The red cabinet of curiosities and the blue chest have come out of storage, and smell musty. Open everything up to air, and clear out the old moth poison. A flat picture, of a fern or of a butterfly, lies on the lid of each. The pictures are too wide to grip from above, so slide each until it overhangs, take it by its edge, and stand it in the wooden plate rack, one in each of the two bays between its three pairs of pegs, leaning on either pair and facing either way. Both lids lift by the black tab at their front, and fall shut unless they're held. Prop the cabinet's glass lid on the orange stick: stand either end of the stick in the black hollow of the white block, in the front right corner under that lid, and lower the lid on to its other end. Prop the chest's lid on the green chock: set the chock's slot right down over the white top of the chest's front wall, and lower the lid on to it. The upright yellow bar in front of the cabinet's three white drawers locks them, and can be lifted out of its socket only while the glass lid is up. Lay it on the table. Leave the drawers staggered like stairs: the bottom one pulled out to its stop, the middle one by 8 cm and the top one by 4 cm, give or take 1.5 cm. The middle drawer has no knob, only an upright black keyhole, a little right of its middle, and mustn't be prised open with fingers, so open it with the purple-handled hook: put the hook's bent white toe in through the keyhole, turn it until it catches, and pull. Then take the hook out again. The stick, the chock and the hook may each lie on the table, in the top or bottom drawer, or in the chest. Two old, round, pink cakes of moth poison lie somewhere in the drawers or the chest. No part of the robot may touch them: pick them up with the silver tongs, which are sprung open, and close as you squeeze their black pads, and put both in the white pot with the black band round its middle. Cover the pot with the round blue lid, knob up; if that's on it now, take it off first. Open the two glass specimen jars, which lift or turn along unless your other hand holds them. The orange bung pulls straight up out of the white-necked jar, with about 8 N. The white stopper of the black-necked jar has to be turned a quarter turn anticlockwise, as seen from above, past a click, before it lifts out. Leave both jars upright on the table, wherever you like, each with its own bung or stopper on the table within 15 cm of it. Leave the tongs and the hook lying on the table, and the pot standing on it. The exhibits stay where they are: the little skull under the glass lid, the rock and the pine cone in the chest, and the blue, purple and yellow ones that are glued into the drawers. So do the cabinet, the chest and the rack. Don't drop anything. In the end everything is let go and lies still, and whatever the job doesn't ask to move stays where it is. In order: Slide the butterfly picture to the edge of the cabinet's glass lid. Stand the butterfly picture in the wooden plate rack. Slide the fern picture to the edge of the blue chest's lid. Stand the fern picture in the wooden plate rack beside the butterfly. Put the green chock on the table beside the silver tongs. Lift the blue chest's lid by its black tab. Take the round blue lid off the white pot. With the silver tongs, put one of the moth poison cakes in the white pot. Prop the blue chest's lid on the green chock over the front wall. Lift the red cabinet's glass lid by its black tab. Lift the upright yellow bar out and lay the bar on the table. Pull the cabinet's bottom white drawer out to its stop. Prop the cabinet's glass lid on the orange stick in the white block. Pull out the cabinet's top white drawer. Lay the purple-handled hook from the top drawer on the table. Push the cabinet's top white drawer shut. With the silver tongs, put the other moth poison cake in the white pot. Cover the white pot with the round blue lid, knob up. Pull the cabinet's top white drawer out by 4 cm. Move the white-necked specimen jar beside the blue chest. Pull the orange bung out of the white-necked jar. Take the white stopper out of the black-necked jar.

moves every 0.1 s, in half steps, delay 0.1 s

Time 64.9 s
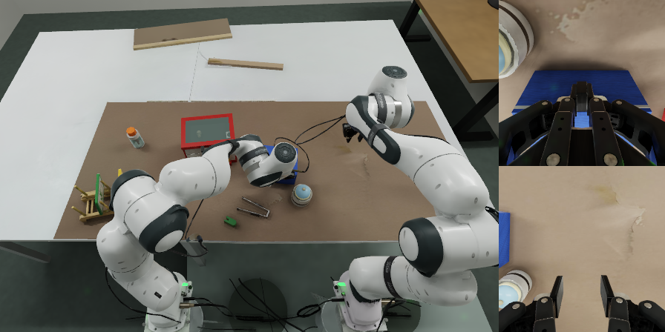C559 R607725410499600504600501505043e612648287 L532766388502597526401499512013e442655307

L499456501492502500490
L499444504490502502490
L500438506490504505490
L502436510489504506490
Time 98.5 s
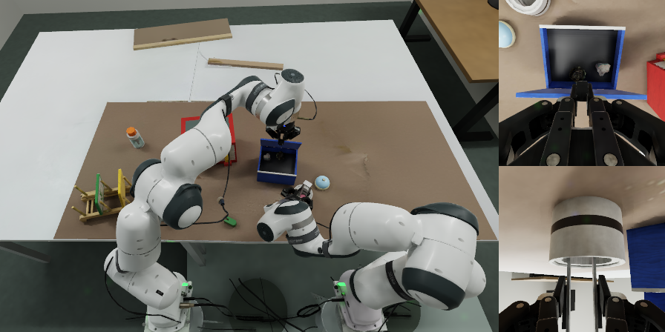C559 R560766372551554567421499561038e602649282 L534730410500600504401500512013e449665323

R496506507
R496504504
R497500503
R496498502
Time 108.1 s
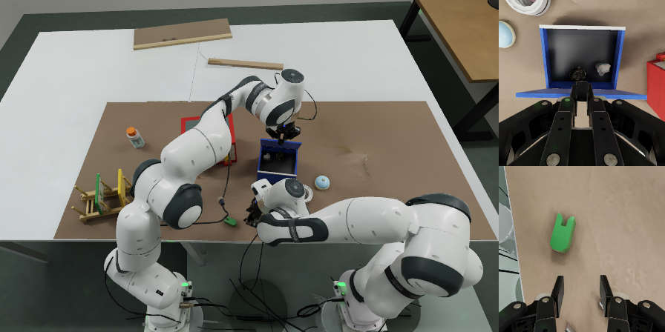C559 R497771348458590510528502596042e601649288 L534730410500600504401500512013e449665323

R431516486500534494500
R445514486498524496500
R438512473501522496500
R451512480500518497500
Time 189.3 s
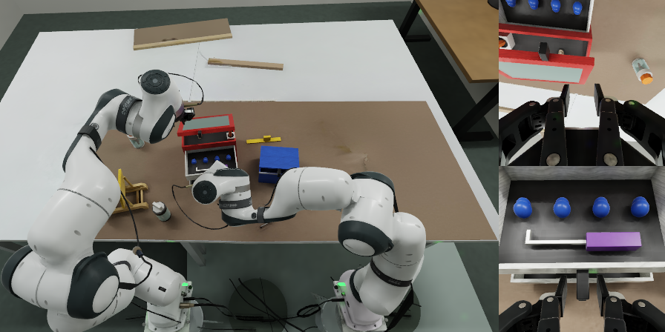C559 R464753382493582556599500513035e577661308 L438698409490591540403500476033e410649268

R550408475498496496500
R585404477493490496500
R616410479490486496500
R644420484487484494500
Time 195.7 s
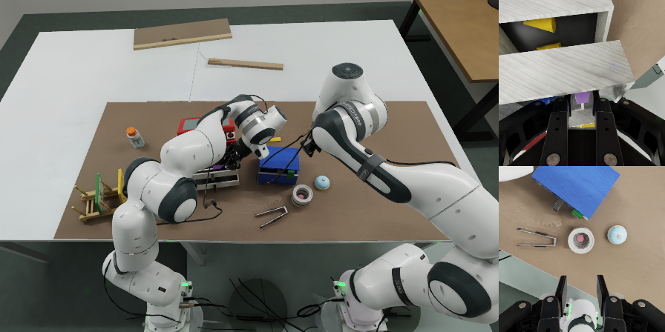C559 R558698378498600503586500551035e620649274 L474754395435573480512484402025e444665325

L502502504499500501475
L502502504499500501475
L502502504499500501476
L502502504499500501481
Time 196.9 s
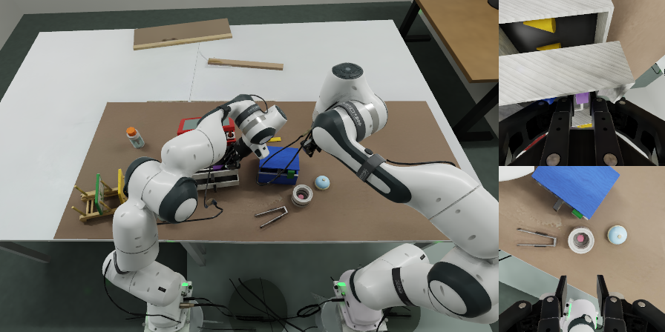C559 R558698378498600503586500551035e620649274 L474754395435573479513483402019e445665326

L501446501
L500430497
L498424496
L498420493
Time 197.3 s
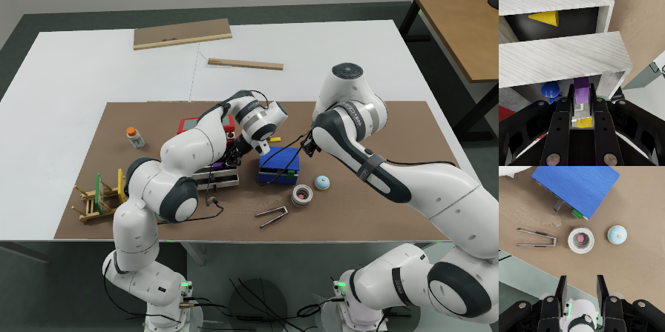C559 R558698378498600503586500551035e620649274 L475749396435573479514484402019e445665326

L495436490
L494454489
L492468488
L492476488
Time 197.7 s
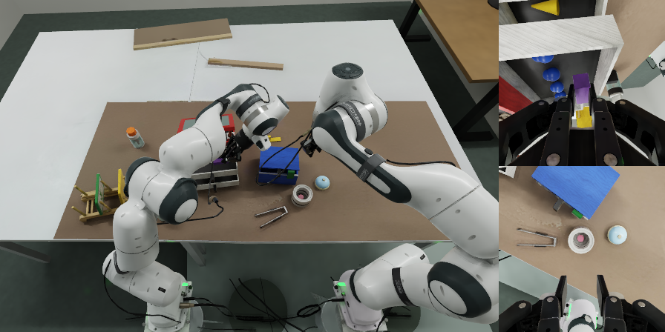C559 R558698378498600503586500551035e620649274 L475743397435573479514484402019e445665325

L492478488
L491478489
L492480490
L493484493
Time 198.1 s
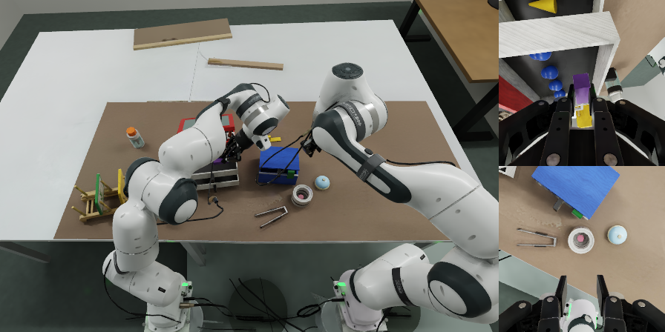C559 R558698378498600503586500551035e620649274 L475742396435573479513483402019e445664325

L494490495
L493498496
L493504496
L494508497
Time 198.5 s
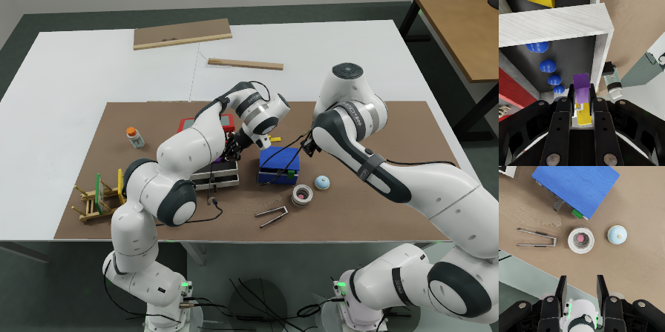C559 R558698378498600503586500551035e620649274 L474740395435573479512483402019e445663324

L499506499
L501504501
L503502503
L504502504
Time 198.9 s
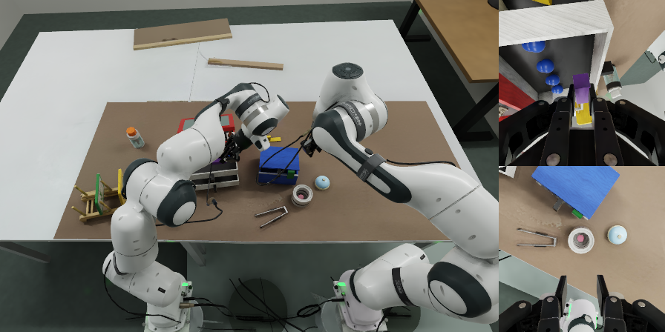C559 R558698378498600503586500551035e620649274 L474740395434572479512483402019e445663323

L504502504
L503502503
L503502503
L503502503
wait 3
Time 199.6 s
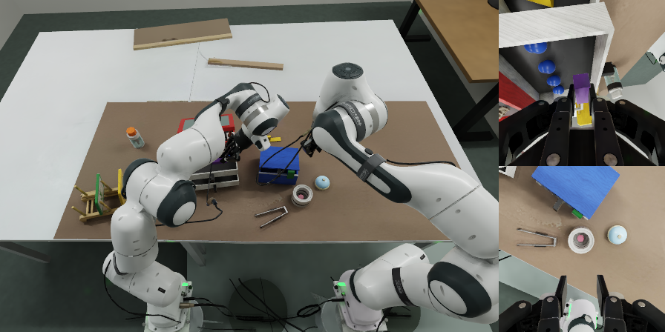C559 R558698378498600503586500551035e620649274 L474740395435573480512483402019e444663323

hold
L494476500500496500490
L489454501499492499490
L477420501499486499490
L469394502497480497490
R480510501504504501516 L452380502494476497490
R460522502506506503517 L436380502493474496490
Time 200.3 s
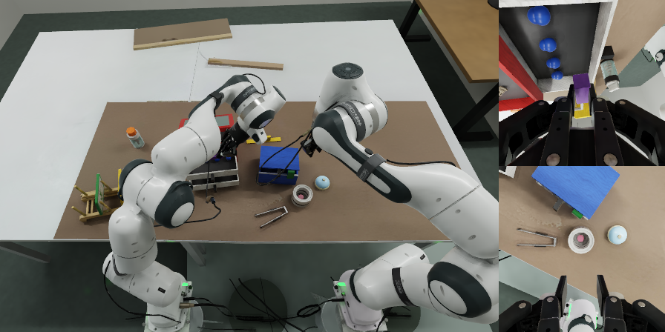C559 R558698378498600503586500551036e620649274 L469728396436573477519486403019e442662322

R429538504510510504515 L415392501493472496490
R407552505514514505500 L400406501493470496490
R388562504516516506500 L384426497493470499490
R380566505517516505500 L375442495493472499490
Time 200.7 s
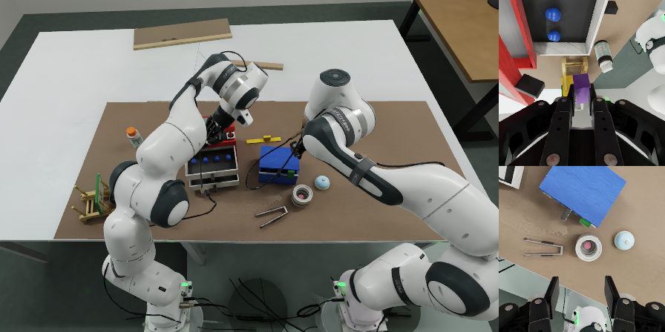C559 R546703378497600507589499545052e617648276 L454713398440574468533486407019e438659320

R376568506517516505500 L369462495493474499490
R374568508519518506500 L365476497494476497490
R372568511519518506500 L362488497494476497490
R369566511519518506500 L360494497496478499490
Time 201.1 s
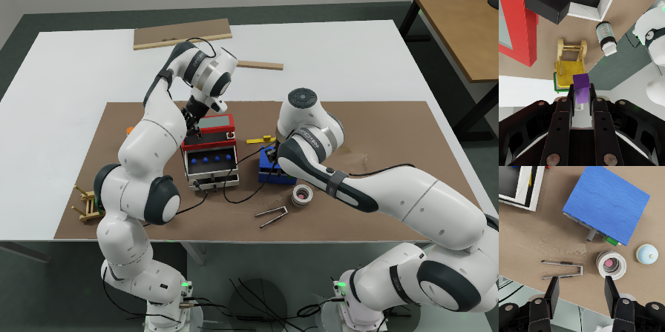C559 R527712378496599515593498537052e612648280 L432707399446574460545485412019e432658319

R366566511519518506500 L360498503496478499490
R360566511519518506500 L360500508497478500490
R358564511519518509500 L359500516497478500490
R352562512518518510500 L358500520497478500490
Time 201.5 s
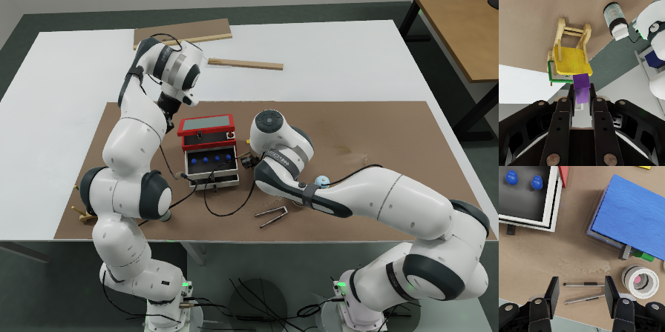C559 R507722378496597525596496529052e604649287 L410707400453574452557484419019e426657320

R351562513516518509500 L357504524497478500490
R349562512515516511500 L358508528497478500490
R346562512515516511500 L366528532497474500490
R348562510515516511500 L371546535497470500490
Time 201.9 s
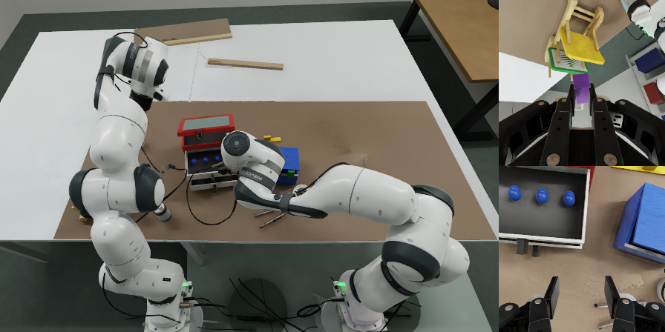C559 R487731378496594534598497520052e593652296 L387707400460574446567484428019e420658323

R363558508512514511500 L387568533499466501490
R379554509510512509500 L401584532499464501490
R411550512508506510500 L428584526499468501490e454552566
R437548516506502508500 L447576522500472500490e459546554
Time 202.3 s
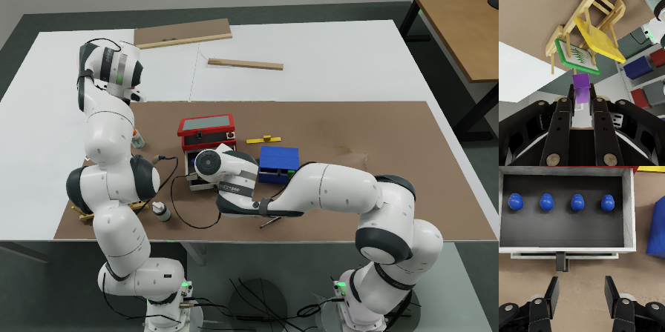C559 R469741378496591541599498513052e581658305 L367719401470574439579484441019e414663330

R460544518505500507500 L471554520500480500490
R473542518503498506500 L485536516500486500490
R480540517502498507500 L494522513500490500490
R482540516502498507500 L498516511500492500490
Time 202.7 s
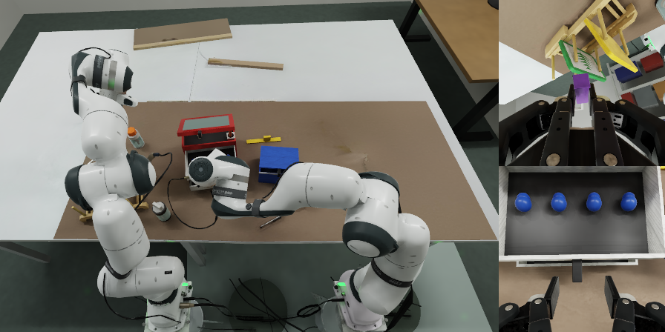C559 R466747380496591542599499512052e577661309 L363724401473573437582484446019e411665333

R490542518500498506500 L499514513500494500490
R495544514500498503500 L502512513
R496532510 L504512514
R496518504 L505512515
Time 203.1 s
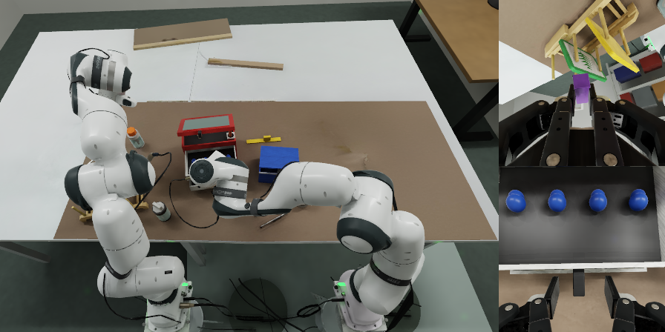C559 R466754383496591542599499512052e575663311 L362724401473573437583484446019e411666333

R494504500 L505512515
R494498500 L505512515
R494496500 L505512512
R494496500 L505508510
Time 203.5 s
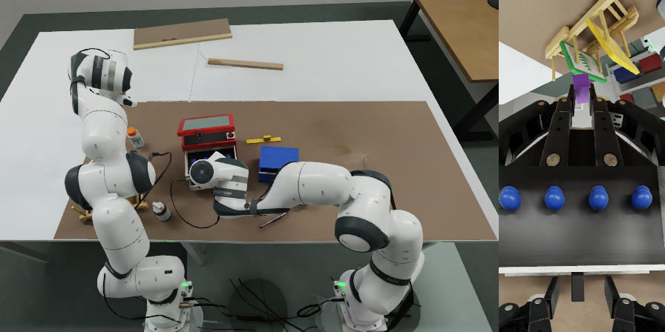C559 R465755383496591542599499512052e575663312 L363725402474573437583484447019e410667334

L504502504
L503496500
R504500498 L504494496
R506502497 L504494493
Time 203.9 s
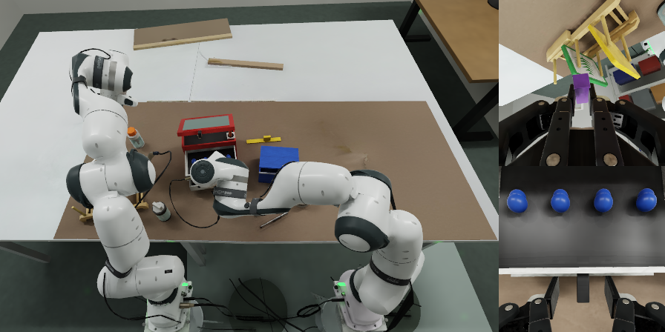C559 R464754383494590542599501513052e575663312 L363726403474573437584484447019e410668335

R506502497 L503496494
R506500497 L501498496
R507498498
R506496500
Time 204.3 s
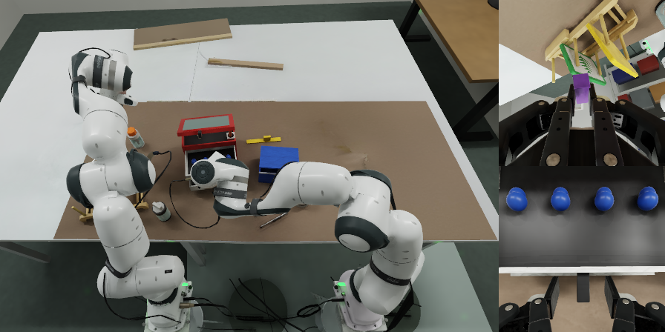C559 R464755383494591542599500513052e575663312 L363726403475573436584484448019e410668335

R506496500
R504496498
R503498500
hold
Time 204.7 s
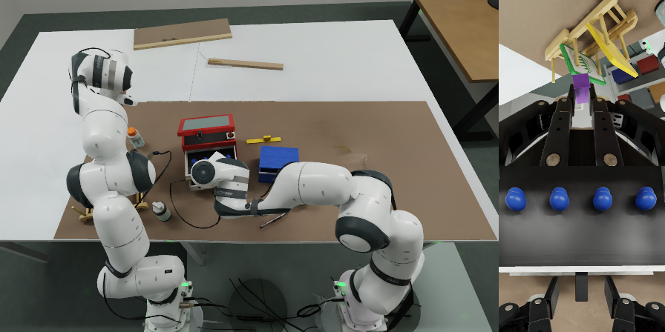C559 R465754383494590542599500513052e575663311 L363726403475573436584484448019e410668335

hold
hold
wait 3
R499500499499500499460
R499500499499500499460
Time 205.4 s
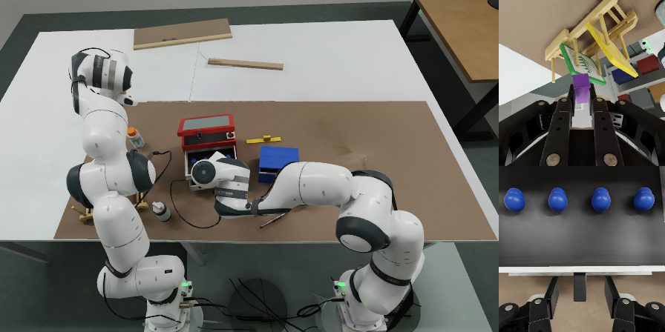C559 R465754383494590542599500513050e575663311 L363726403475573436584484448019e410668335

R499500499499500499460
R499500499499500499467
R499500499499500499483
R500500500499500499486
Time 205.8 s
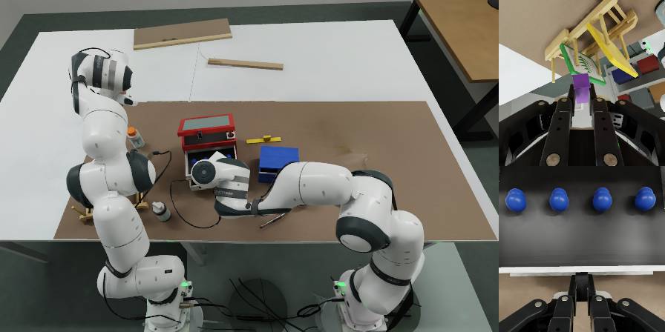C559 R465754383494590542599500513013e575663312 L363726403475573436584484448019e410668335

R500500500499500499486
R500500500499500499486
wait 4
R494502516
R488502535
R483502555499498499490
R479502570
R478502578
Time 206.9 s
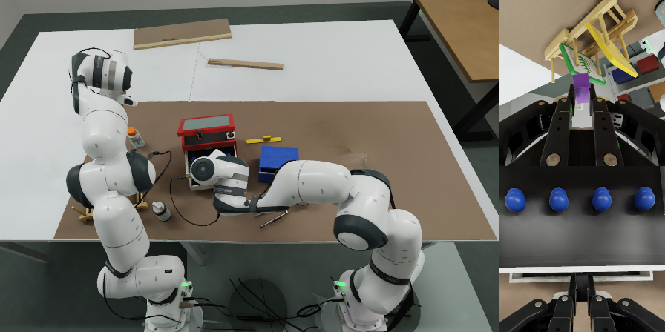C559 R464754389495591542599500513013e574665315 L363726403475573436584483448019e410668335

R477502579
R476502581
R477502582
R477502582
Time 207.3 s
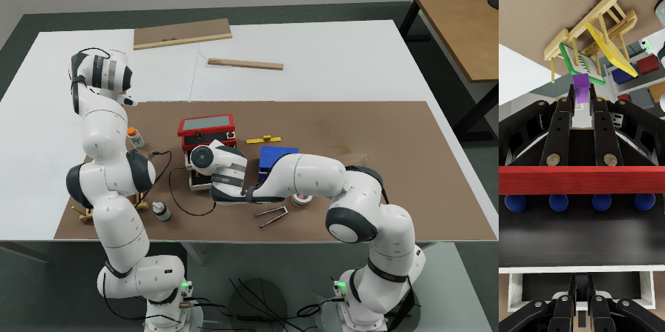C559 R463754398495591542599500513013e571669319 L363725402475573436584483448019e410668335

R477502579
R481502569
R483502560
R491502551
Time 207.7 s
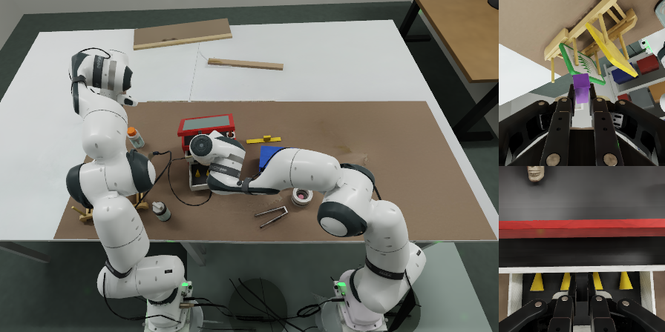C559 R461754408495591542599500513013e569674324 L363725403475573436584483448019e410668335

R495502547
R498502536
R498502526
R500502518
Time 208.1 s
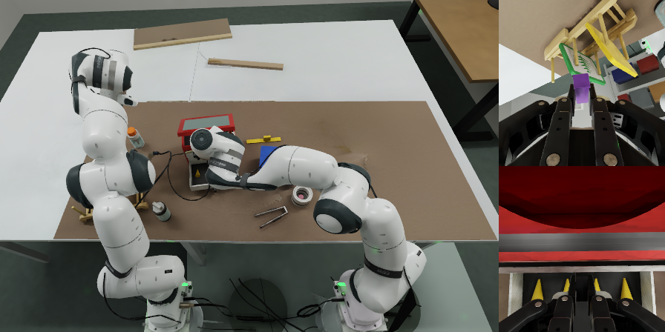C559 R461754412494591541599501513013e568676326 L363725403475573436584483448019e410668335

R501502514
R501502511
R500502508
R502502504
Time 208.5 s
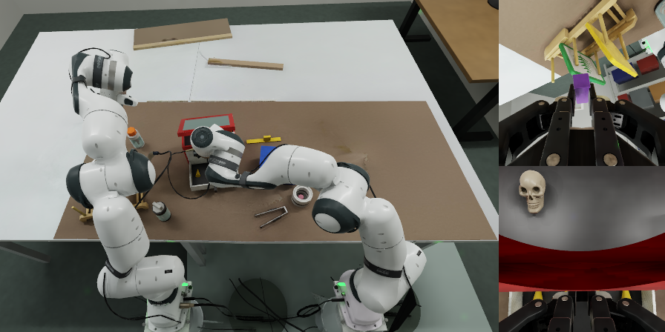C559 R461754413494591541599501513013e567677326 L363725403475573436584483448019e410668335

hold
hold
hold
hold
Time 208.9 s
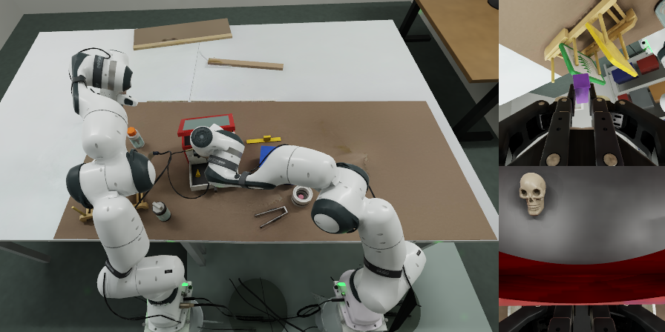C559 R461754414494591542599500514013e567677326 L363725403475573436584483448019e410668335

hold
R500502500501502501522
R500502500501502501522
R500502500501502501522
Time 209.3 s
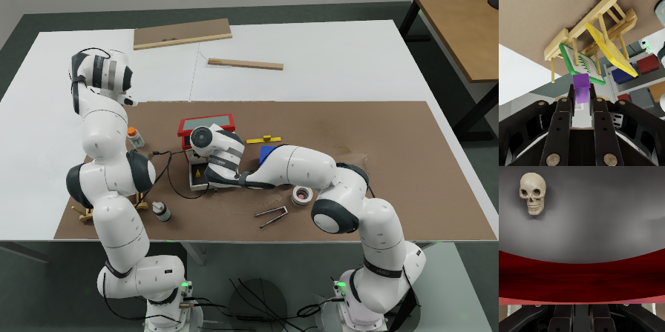C559 R461755414495591542599500513029e567678326 L363725403475573436584483448019e410668335

R498500496501500501512
R492500490
R492498490
R494498492
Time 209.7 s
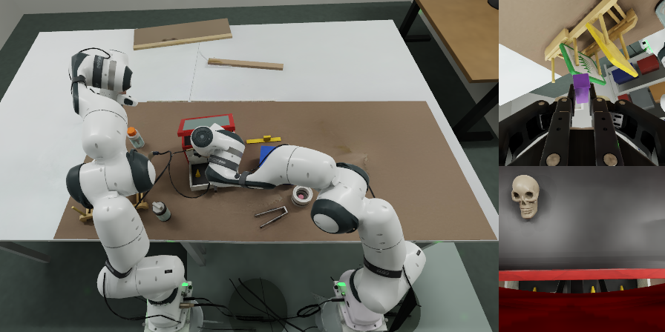C559 R462755414495591542599499513035e567678326 L363725403475573437584483448019e410668335

R494498495
R497496497
R499496499
hold
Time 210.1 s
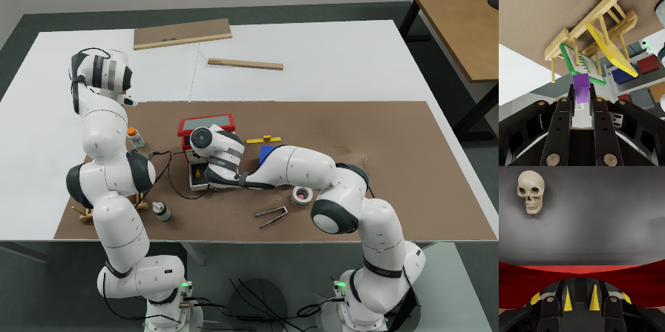C559 R461755414494591542599500514035e567678326 L363725403475573437584484448019e410668335

hold
hold
R503498500
R503498500
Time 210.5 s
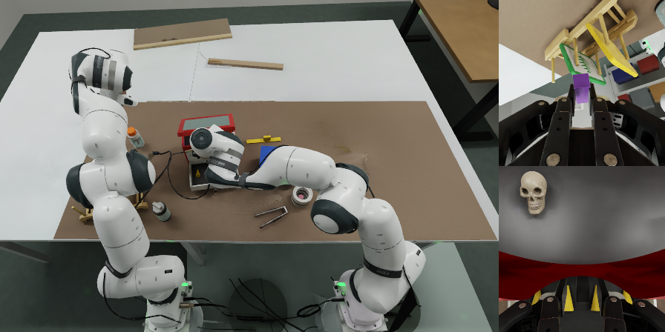C559 R460755414494590543599500514035e567677326 L363725403475573437584484448019e410668335

R508478494497500500500
R511458488497500497500
R526436480
R540424474494498495500
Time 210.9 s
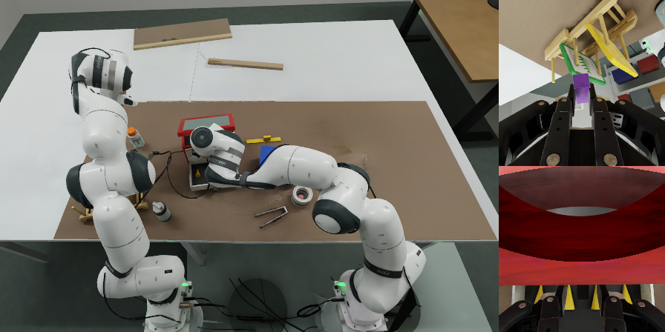C559 R461750413493590543599501513035e569675325 L363725403475573437584484448019e410668335

R574426469490494493500
R603432467484490491500
R626438468481486491500
R637442470480484490500
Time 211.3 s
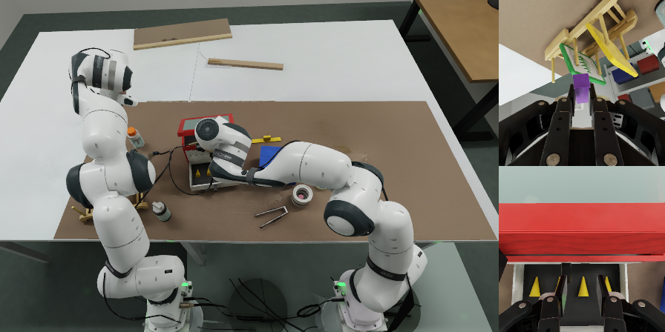C559 R471739412494591541599500515035e576667320 L363725403475573437584484448019e410668335

R640442470480484490500
R639444469478484491500
R636442469478484491500 L516492482494512497490
R633442472478484494500 L532484464488526495490
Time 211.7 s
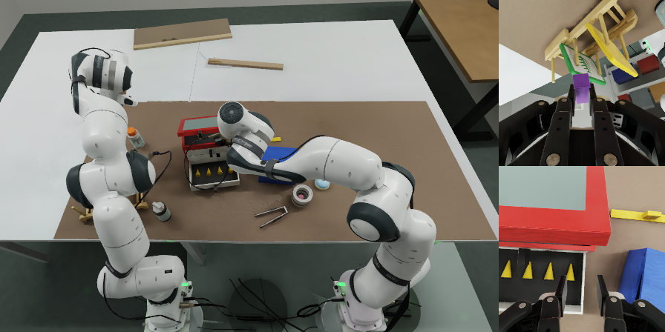C559 R491730411495594534598498521035e588658313 L363726403474573436583483447019e411667334

R630440475478484494500 L559474440478542491490
R628440475477482495500 L578466422473554489490
R625438478477482495500 L592456413468562485490
R622436481477482498500 L597452405464566483490
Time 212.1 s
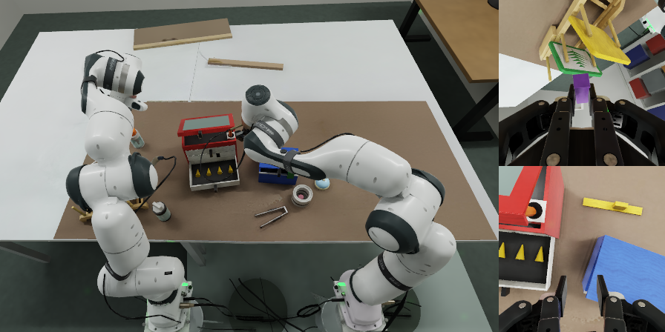C559 R511721410497597526596496527035e596653306 L373722396464567435567470432019e415662327

R620434484477482498500 L600446402461566484490
R618432486477482501500 L601444400458566484490
R615430486477480501500 L603444404455566484490
R613428486476480503500 L604444408455566484490
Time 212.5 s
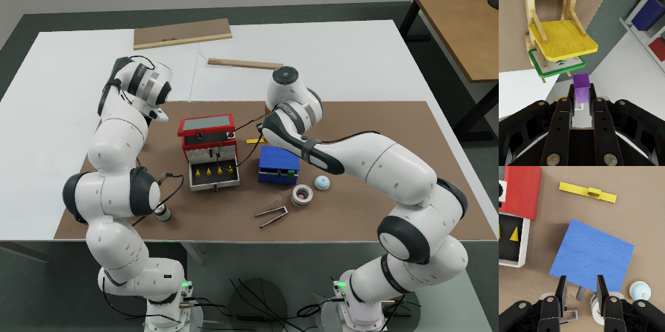C559 R531712409499599517595495532035e601650299 L390716385448559438536450422018e421654315

R606428488478480504500 L606450415454566485490
R597428491478482504500 L609456421453564487490
R579436493482482505500 L611468428454566491490
R563444495483484507500 L613478438456566492490
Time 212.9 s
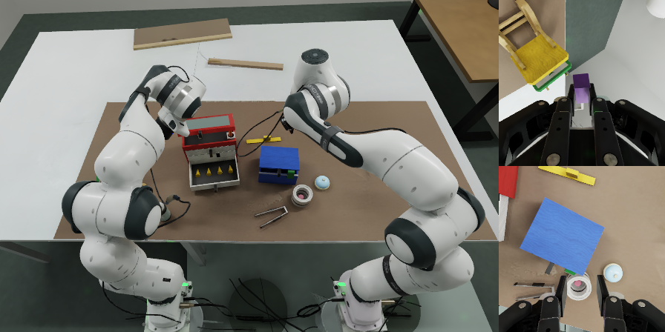C559 R550704408501600509593496537035e605649296 L408711374433551447504430428018e426651304

R537458495486486506500 L615494448459568495490
R520468496489490506500 L615506456460570496490
R506476497490492508500 L616520464462570501490
R500478500493492507500 L618532471465572503490
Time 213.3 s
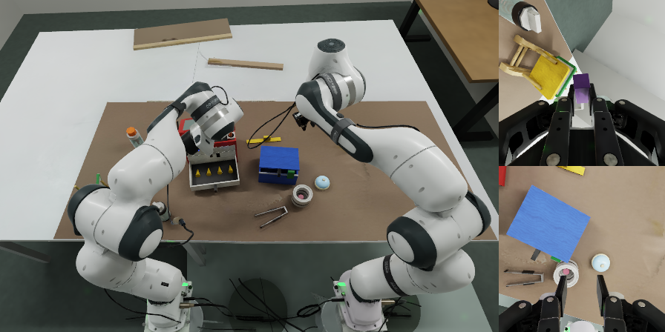C559 R557700408502600506592496539035e606649295 L428713367418544464478417449018e430650298

R496480502493492507500 L616546479468574506490
R492480500495492509500 L617554481469574507490
R490480499495492509500 L613562486469574510490
R490480499495492509500 L611570490468572512490
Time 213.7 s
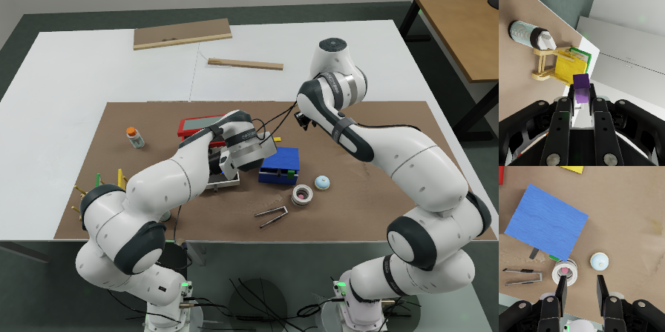C559 R558700408502600506592496539035e606649295 L446722362408538491465410475018e434650295

R490480499495492509500 L606576496467572516490
R490482499495492509500 L603580502467570519490
R490484502495494506500 L594584515469570523490
R492490503496496504500 L589584527467568527490
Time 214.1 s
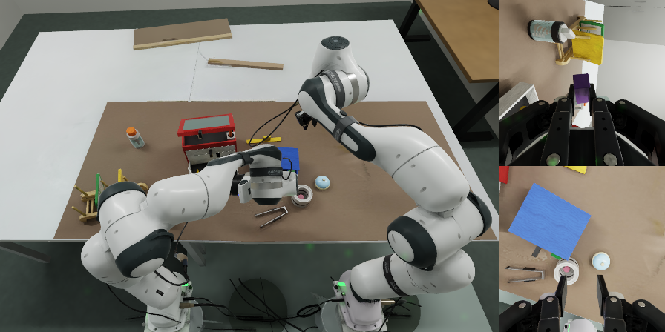C559 R557698407499600504591499541035e606649296 L461734361408531521469405504018e440652297

R492496506 L572578549469562534490
R492502506 L560574568472556540490
R495506506 L541560586478544539490
R496506504 L529550596482534538490
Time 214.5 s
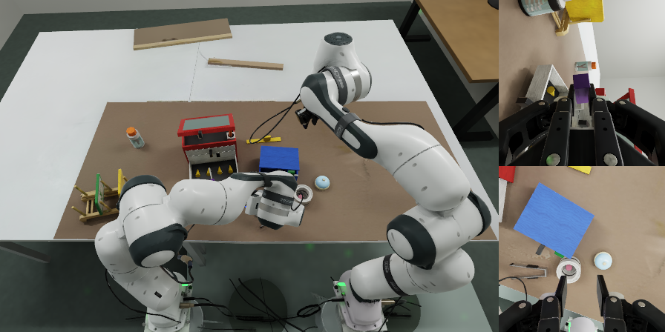C559 R557698407498600503591501542035e606649296 L470745369414518547493403525018e447655304

R496502502 L520540591489522527490
L514532586491514519490
L508528577496508510490
L505524575499504504490
